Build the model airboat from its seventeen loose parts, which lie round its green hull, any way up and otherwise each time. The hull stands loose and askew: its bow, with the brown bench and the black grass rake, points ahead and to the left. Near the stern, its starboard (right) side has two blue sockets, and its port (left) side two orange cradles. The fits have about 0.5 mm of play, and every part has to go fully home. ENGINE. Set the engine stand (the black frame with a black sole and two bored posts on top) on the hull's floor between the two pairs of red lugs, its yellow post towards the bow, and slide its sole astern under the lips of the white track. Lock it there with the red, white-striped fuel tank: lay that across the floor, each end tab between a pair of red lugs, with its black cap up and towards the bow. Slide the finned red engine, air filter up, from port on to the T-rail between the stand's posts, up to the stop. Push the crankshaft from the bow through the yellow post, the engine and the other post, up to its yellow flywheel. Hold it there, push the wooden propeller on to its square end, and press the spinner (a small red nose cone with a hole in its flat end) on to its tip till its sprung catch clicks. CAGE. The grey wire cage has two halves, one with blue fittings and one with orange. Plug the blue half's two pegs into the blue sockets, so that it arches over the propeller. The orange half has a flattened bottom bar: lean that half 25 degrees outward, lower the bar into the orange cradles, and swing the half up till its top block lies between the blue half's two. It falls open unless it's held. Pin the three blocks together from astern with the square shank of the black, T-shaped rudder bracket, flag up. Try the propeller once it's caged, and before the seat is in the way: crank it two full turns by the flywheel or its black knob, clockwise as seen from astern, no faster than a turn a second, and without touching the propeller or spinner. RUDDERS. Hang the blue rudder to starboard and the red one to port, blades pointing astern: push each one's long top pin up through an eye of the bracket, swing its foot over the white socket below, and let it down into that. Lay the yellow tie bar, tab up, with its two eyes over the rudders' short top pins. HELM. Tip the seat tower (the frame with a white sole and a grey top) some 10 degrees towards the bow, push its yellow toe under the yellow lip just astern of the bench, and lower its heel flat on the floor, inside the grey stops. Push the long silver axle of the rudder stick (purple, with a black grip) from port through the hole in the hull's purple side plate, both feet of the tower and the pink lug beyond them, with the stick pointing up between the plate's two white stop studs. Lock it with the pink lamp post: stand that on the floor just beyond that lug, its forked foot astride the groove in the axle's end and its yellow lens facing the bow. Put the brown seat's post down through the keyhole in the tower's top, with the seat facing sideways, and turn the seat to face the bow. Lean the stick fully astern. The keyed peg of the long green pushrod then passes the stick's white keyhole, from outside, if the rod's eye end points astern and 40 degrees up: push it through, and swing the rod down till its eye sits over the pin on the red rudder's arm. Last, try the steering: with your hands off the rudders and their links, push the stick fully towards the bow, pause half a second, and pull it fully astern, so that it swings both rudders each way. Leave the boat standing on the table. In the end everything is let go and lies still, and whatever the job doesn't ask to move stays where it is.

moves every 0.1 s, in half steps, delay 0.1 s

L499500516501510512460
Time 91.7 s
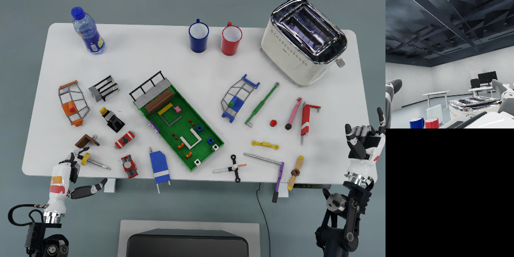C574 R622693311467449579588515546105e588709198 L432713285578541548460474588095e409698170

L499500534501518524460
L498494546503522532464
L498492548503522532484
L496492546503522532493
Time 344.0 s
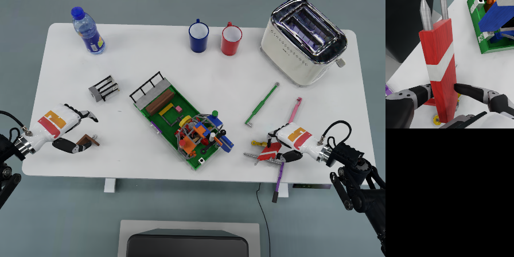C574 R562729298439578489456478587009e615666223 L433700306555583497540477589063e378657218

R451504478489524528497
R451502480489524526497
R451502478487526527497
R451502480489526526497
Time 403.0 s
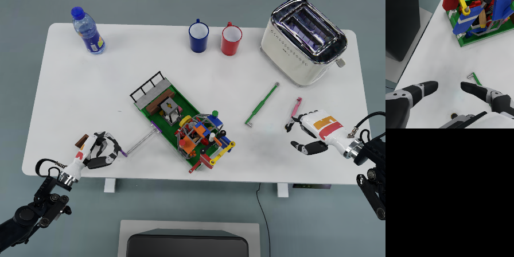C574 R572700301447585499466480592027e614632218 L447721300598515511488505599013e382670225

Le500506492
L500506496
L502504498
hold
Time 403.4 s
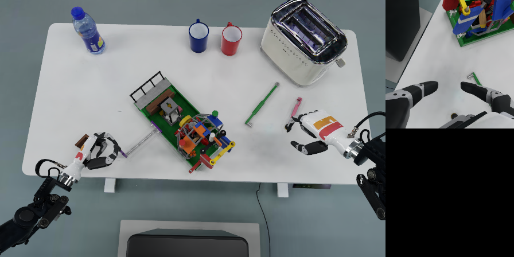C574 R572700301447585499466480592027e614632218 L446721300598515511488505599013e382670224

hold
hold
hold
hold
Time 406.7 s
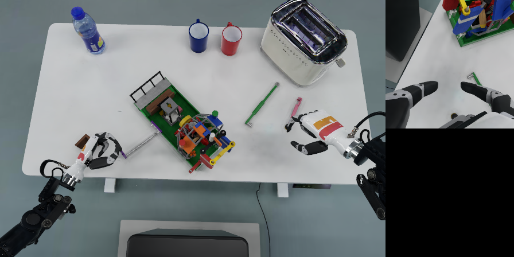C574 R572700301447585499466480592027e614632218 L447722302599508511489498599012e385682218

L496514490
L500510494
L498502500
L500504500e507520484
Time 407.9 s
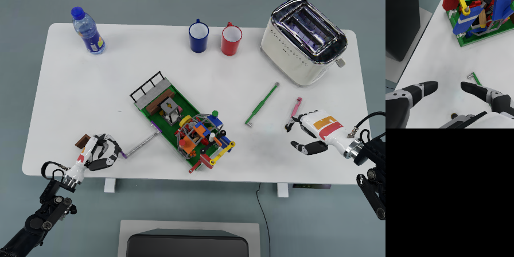C574 R572700301447585499466480592028e614632218 L446724300599506512488499599012e387687214

hold
L500500500500500500528
L500500500500500500528
L500500500500500500519
L500500500500500500505
hold
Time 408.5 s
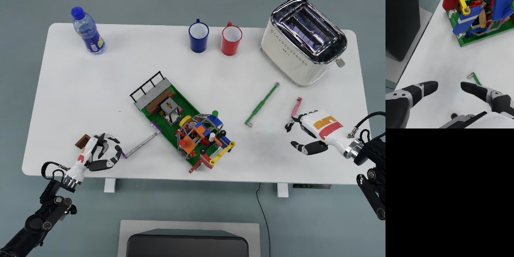C574 R572700301447585499466480592028e614632218 L446725300599506512488499599030e387688214

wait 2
L500512500504502508500
L500526500507504514500
L500530502507504518500
L502528504507506518500
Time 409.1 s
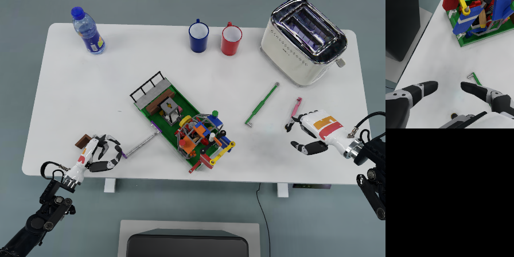C574 R572700301447585499466480592028e614632218 L446728300599513510491496599031e388688214

L502528504509506520500e512518497
L504526504509506524500e512520495
L504522498503504512500
L502518498505504514500
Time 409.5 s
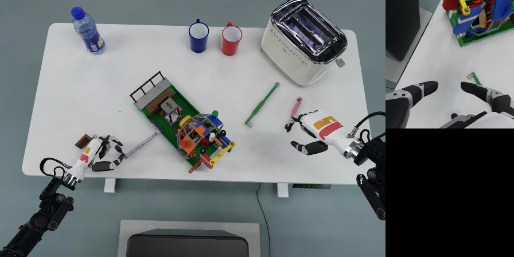C574 R572700301447585499466480592028e614632218 L446734300596528506497489599031e389690215

L502518502507504520500
L502514502507504518500
L500504504506504510500
L500506502504504510500
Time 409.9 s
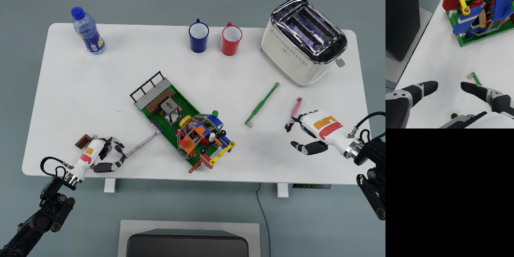C574 R572700301447585499466480592028e614632218 L447737300592538505501485599031e389690215

L502508502505504512500e504506496
L500508504505504514500e504506496
L504512500505502512500
L504512498505502512500
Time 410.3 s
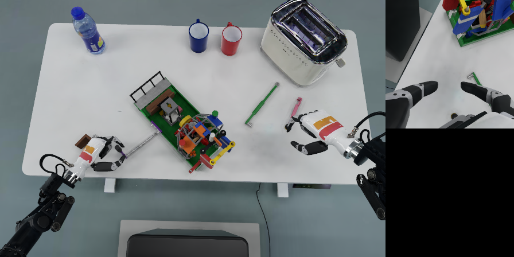C574 R572700301447585499466480592028e614632218 L446739300589546504505482598031e389690215

L504506498502502506500
hold
hold
hold
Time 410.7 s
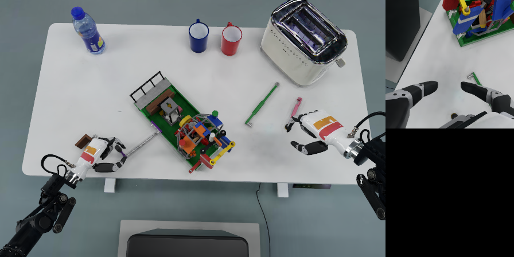C574 R572700301447585499466480592028e614632218 L447740300587549504506481598031e389690215

L502498502
L500498504
L500498502500500502466
L500500502500500502466
L500500500500500500490
hold
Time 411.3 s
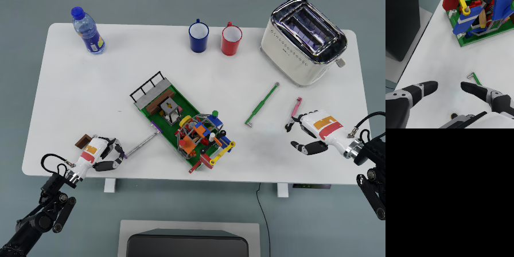C574 R572700301447585499466480592028e614632218 L447740300587550504507481598005e389690216

hold
hold
L500492500
L500486500500498500499
L500482498504492498499
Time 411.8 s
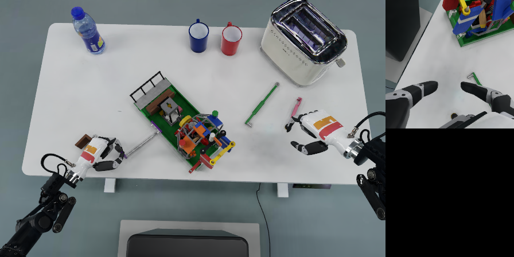C574 R572700301447585499466480592028e614632218 L447738300587550504506481598005e389690215

L498482496504486496499
L498494494500492496499
L498500496
hold
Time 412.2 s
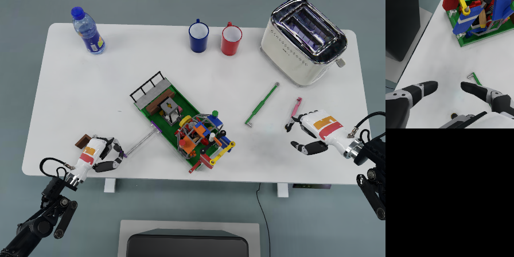C574 R572700301447585499466480592028e614632218 L447736300587548510500479598005e388689213

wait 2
L500500502
L504500506
L506500508
L508498508
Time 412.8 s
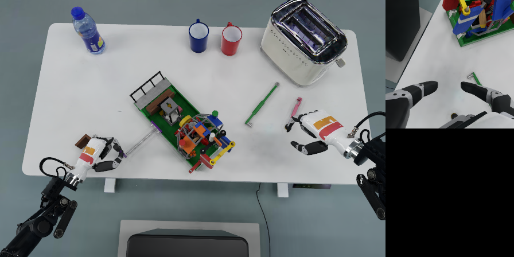C574 R572700301447585499466480592028e614632218 L447736301587548510500479598005e388690213

L508500506
L510500506
L510500506
L510500508
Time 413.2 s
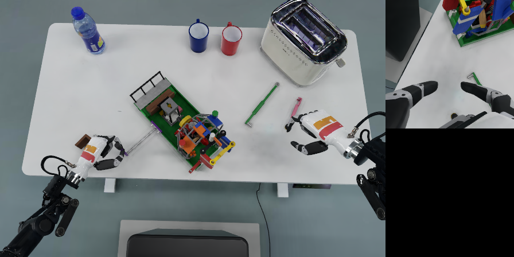C574 R572700301447585499466480592028e614632218 L448736302587548510500479598005e389690214

L512500507
L512498509
L512498509
L512498509
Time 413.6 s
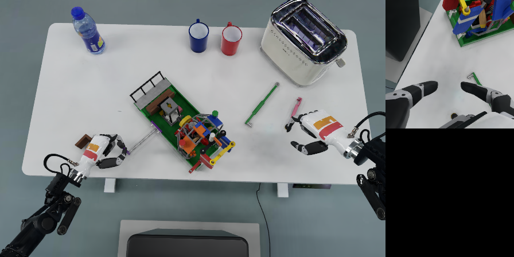C574 R572700301447585499466480592028e614632218 L450736303587548510500480598005e390691215

L508498506
L504498504
hold
hold
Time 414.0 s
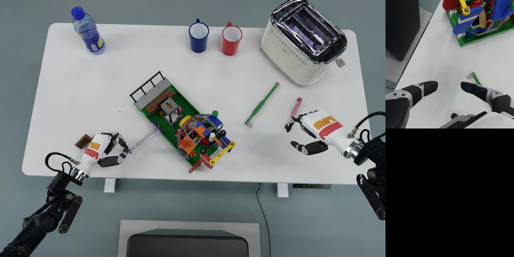C574 R572700301447585499466480592028e614632218 L451736304587547510500479598005e390691216

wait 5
L504502500
L506502502
L508500506
L508500508
L508500508
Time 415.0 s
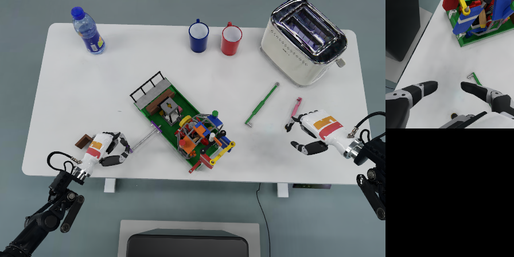C574 R572700301447585499466480592028e614632218 L452736305587548510500479598005e391692217

L510500508
L506500506
L506498506
L508500508
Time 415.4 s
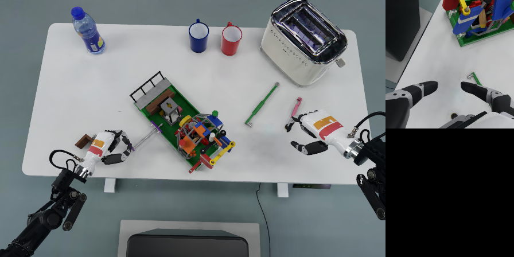C574 R572700301447585499466480592028e614632218 L453736306587548510500479598005e392693218

L510500508
L506498506
L506498506
L508500506
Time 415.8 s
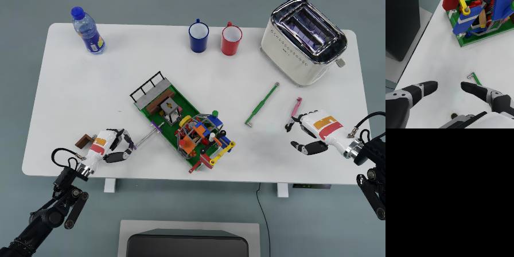C574 R572700301447585499466480592028e614632218 L455736307587548510500479598005e393693219

L510500508
L506500506
L506498506
L508500506
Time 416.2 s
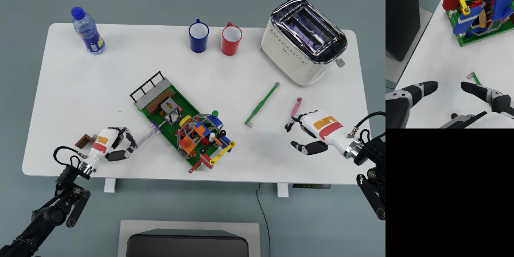C574 R572700301447585499466480592028e614632218 L456736309587548510500479598005e393694220

L508500508
L508500508
L510498508
L508500506
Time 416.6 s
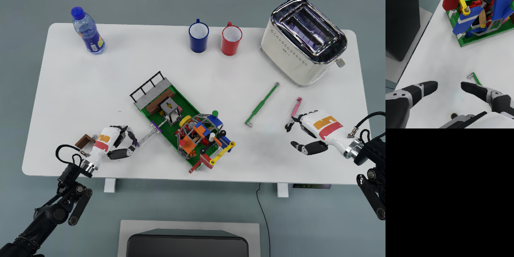C574 R572700301447585499466480592028e614632218 L458736310587548510500479598005e394695221

L506500506
L508500508
L506498506
L506498506
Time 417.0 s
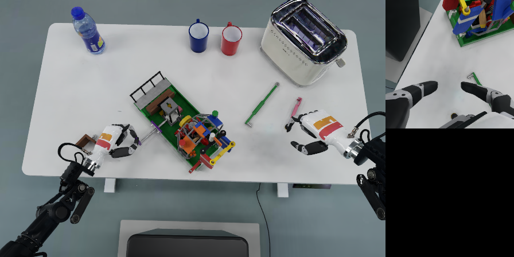C574 R572700301447585499466480592028e614632218 L459736311587548510500479598005e395695222

L508500506
L508500506
L506500506
L508500508
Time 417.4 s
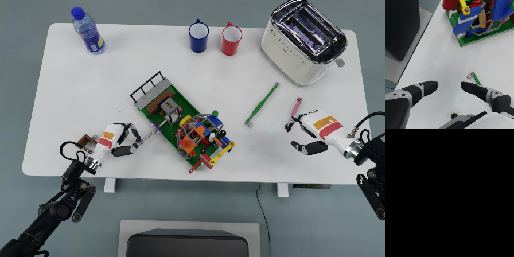C574 R572700301447585499466480592028e614632218 L460736312587548510500479598005e396696224

L506500506
L508498506
L508500506
L506500506
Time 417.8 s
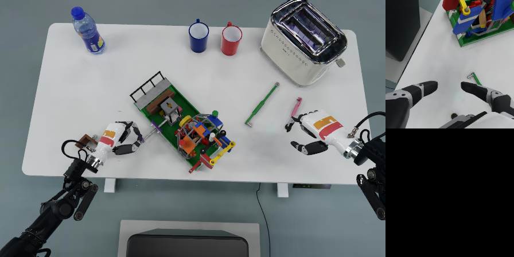C574 R572700301447585499466480592028e614632218 L461736313587548510500479598005e397696224

hold
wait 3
L504500502
L508500506
L508500508
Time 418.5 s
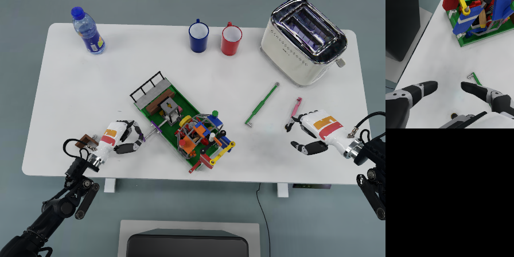C574 R572700301447585499466480592028e614632218 L463736314587548510500479598005e398696225

L508500508
L508500508
L508500508
L508500508
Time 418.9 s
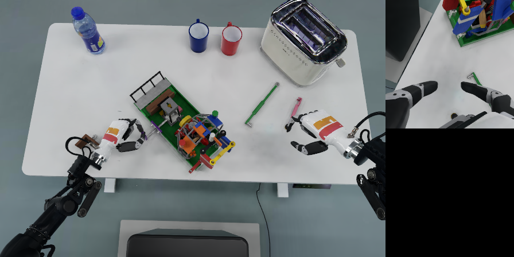C574 R572700301447585499466480592028e614632218 L464736316587547510500479598005e399697227

L508500508
L508500506
L508500506
L508500508
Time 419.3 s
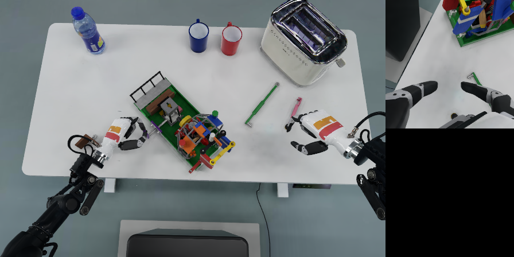C574 R572700301447585499466480592028e614632218 L466736317587548510500479598005e400697228

L508500506
L508500506
L500500500
L500500500
